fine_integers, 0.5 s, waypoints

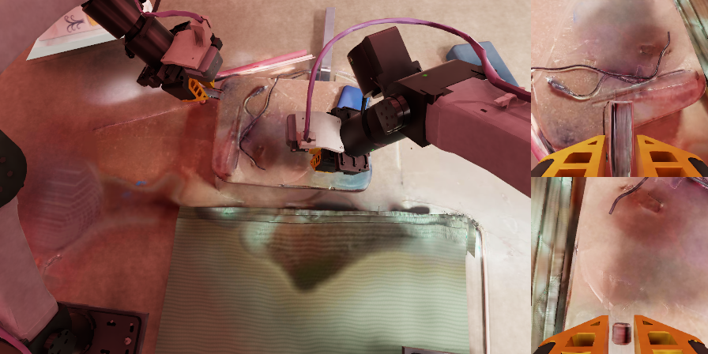R 325 -47 39, -7 53 -84, 99 14 1, 11. L 404 146 95, -18 -56 -81, -96 28 2, 15. Camera 143 -7 552, 26 8 -96, 11 -99 -5
32469,-4707,3912,-17433,-20199,-5151,1094,40407,14592,9519,15538,-20685,4837,1463

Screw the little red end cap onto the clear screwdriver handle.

32195,-6371,4943,-20146,-24882,490,0,40390,14595,9506,15538,-20680,4829,0
